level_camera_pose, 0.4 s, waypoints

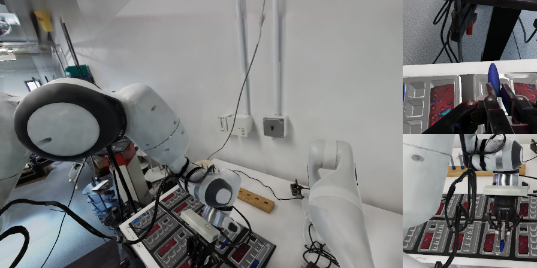R -125 589 341, -53 71 -46, -68 -3 73, 14. Camera 644, -5 34 94, 99 16 0
R469647335447571454432497573014

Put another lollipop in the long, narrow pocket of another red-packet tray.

R472651336449572453432499573000
